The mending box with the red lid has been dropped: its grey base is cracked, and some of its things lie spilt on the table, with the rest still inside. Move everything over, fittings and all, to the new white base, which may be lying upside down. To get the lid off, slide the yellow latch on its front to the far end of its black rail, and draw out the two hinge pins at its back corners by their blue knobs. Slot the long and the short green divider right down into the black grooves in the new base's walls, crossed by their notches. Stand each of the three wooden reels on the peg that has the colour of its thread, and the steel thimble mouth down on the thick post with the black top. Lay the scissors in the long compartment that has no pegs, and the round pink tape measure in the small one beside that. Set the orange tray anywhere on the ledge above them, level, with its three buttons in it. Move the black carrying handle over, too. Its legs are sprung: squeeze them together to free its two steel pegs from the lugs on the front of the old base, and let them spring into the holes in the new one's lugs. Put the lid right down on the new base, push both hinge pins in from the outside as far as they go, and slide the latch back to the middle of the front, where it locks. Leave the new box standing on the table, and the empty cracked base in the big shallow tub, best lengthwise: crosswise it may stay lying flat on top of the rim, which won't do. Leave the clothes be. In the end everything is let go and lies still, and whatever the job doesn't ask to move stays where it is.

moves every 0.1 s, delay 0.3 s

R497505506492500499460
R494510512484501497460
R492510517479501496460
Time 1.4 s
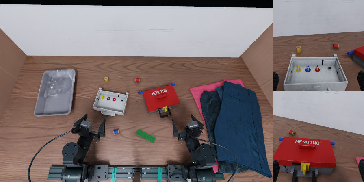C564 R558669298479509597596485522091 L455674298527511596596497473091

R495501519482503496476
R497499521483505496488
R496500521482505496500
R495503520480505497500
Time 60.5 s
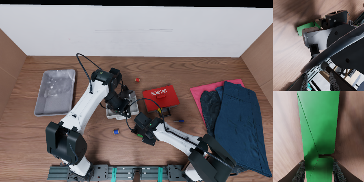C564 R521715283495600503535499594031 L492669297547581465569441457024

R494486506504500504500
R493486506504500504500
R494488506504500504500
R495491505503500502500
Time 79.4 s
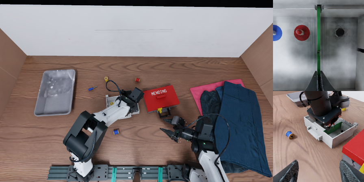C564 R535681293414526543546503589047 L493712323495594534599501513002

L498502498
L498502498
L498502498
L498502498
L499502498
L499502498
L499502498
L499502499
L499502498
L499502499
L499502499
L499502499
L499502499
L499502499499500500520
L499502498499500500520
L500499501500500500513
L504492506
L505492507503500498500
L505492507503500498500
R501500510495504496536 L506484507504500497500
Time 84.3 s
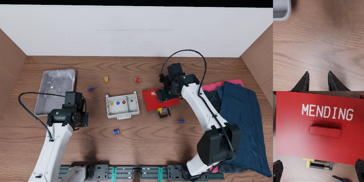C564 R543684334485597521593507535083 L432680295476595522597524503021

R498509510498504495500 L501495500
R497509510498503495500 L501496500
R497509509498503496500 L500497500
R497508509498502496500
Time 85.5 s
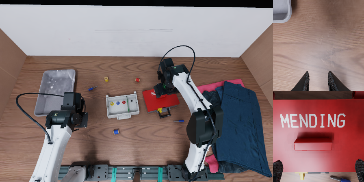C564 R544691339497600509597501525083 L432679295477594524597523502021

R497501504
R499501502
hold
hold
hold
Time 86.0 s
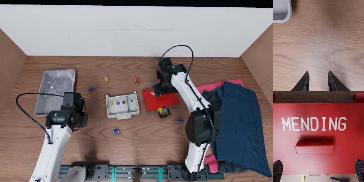C564 R543692340498600510597499525083 L432679295477594524597523502021

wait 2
R497506499498500500500
R495512498496501501500
R494517497495501501500
R495518497495501501500
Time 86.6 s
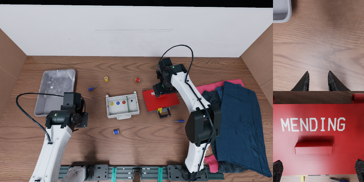C564 R543692341499600510597499524083 L432679295477594524597523502021

R496514497496500501500
R497512497497500501500
R497510498497500501500
R497511498497500501500
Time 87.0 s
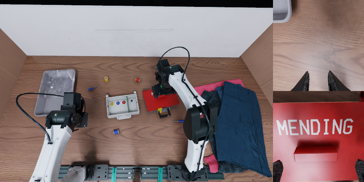C564 R542697340500600505597499524083 L432679295477594524597523502021

R497512498497500501500
R497510499
R497508499
R497505500
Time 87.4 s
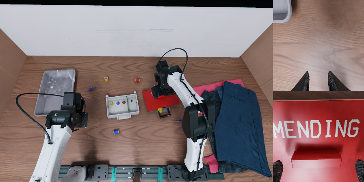C564 R542700340501600502597499524083 L432679295477594524597523502021

R497505499
R497504498
R497504498
R497504498
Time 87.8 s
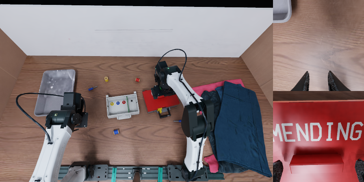C564 R542701340501600502597499524083 L432679295477594524597523502021

R498504498
R498504498
R499504497
R499504497
R500503498
hold
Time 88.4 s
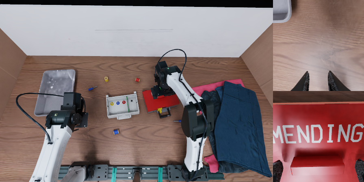C564 R542702340500600502597499524083 L432679295477594524597523502021

hold
hold
R500500500499500500460
R500500500499500500460
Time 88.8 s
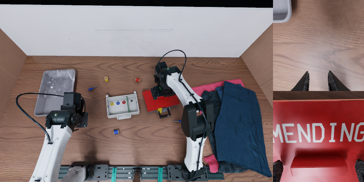C564 R542702340500600501597500524083 L432679295477594524597523502021

R500499500500500500480
R500499500500500500487
R500499500500500500487
R500499500500500500487
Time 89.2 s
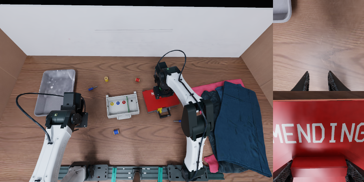C564 R542703340500600501597500524056 L432679295477594524597523502021

R500493502502500501490
R499486504504500501490
R499480505505500502490
R499474506507500502490
R498468507508500502490
R498462507509500503490
R498457508511500503490
R498453509512500503490
R498450494509501503490
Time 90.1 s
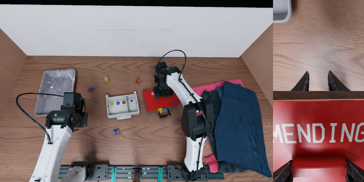C564 R542702340500600500597500524056 L432679295477594524597523502021

R498450480506503502490
R498458482506502502490
R496471475505504502490
R496483466503505502490
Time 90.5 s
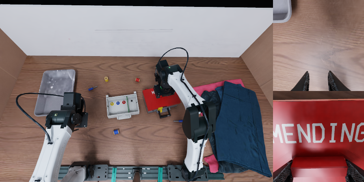C564 R542696338499600502597500523056 L432679295477594524597523502021

R495487458503507502490
R494483473505505502490
R495483474506506502490
R495488470505506502490
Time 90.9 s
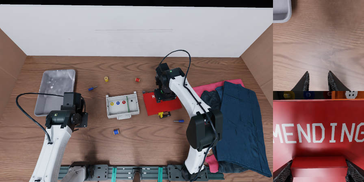C564 R541692328500600500598500520056 L432679295477594524597523502021

R495492460504506502490
R496489474505505502490
R496489474505506503490
R496492471505506503490
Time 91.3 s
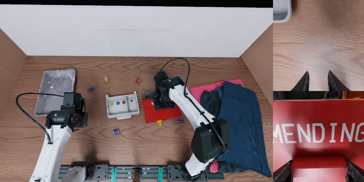C564 R539692316500600499599500516056 L432679295477594524597523502021

R495494461504506502490
R495492474505505502490
R495494475505506503490
R496497471504507503490
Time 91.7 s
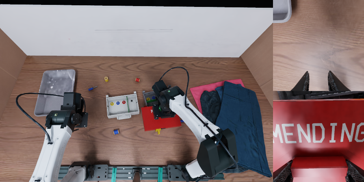C564 R537693305499600499599501512056 L432679295477594524597523502021

R496500461503507502490
R496496475504506502490
R496504479504507503490
R497512480503508503490
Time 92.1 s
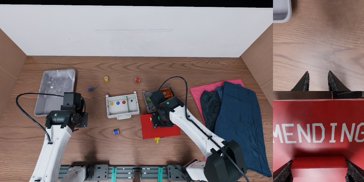C564 R536695294499600499600501509056 L432679295477594524597523502021

R498516475502507502490
R498511481502506502490
R497509491502505502490
R498509498502504501490
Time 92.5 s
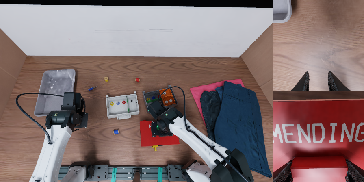C564 R534699285499600499600502504056 L432679295477594524597523502021

R499510501502503500490
R500510500
R501509500500502499490
R501507501500501499490
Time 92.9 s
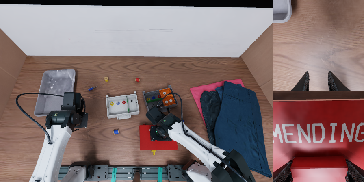C564 R533704281498600498600502500056 L432679295477594524597523502021

R500507502500501499490
R500507502500500499490
R500507501
R501504501500500500490
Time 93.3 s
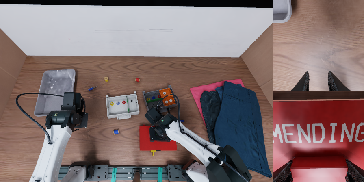C564 R533707281499600496600501499056 L432679295477594524597523502021

R501502501
hold
R500499502
R500498502
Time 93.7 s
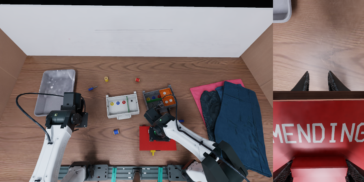C564 R533710281501600494600499499056 L432679295477594524597523502021

R501498502
R501498502
R500498501
R500497501
R500497501
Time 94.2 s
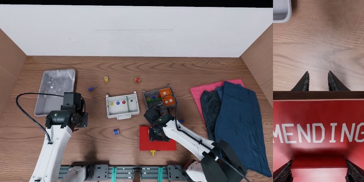C564 R533710281501600494600499499056 L432679295477594524597523502021

R500498501
hold
hold
hold
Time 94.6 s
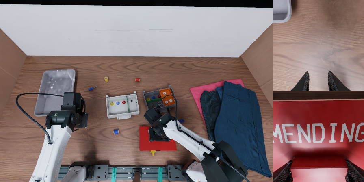C564 R533710281501600495600499499056 L432679295477594524597523502021

R500499501501500500525
R500499501501500500525
R500500500500500499516
hold
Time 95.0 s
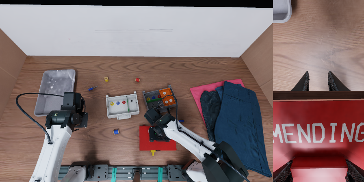C564 R533710281500600495600500499060 L432679295477594524597523502021

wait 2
R499493503502500501500
R497484506505500503500
R496475507507500505500
R495469507508500506500
R500468511505499503500
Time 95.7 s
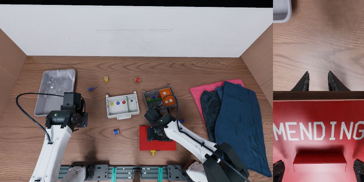C564 R533709282499600496600501499079 L432679295477594524597523502021

R506470514502498500500
R509475527503496499500
R510480538504494500500
R511485540504492499500
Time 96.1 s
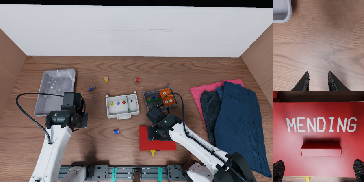C564 R533701283496600500600504499079 L432679295477594524597523502021

R513490540503491498500
R513491541503490498500
R513491542502491497500
R513492542502491497500
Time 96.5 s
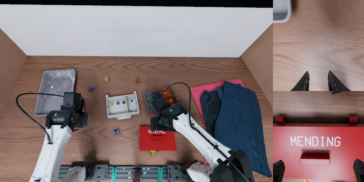C564 R536695294495600504600505500079 L432679295477594524597523502021

R513492543503491498500
R514492542502491498500
R514492542502491498478
R514493543502491498478
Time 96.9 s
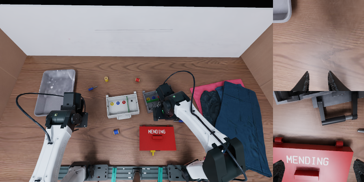C564 R540692307496600506600504506079 L432679295477594524597523502021

R514493542502492498490
R514495542502491498500
R514496541502491498500
R513498537502492498500
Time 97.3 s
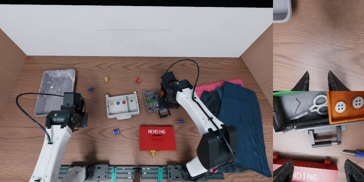C564 R545690323497600509599502512058 L432679295477594524597523502021

R510499528502493498500
R508505520500494498500
R506510515499495498500
R506514512498496498500
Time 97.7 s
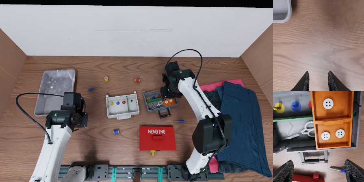C564 R549689334497599511598501518058 L432679295477594524597523502021

R505513509498497498500
R504509510
R504507511
R504507512500498499500
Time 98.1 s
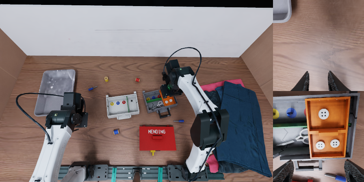C564 R550692338498600509598500521058 L432679295477594524597523502021

R504508512
R504508511
R503506508
R503503508
